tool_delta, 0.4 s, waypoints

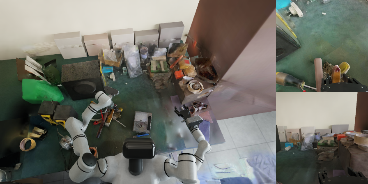R 320 1106 520, -28 28 92, 96 1 28, 64. L -167 1165 538, 8 97 24, 92 2 -40, 42. Camera 1243, 1 86 51, 100 -1 0

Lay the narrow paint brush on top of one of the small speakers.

L500501502500500500495
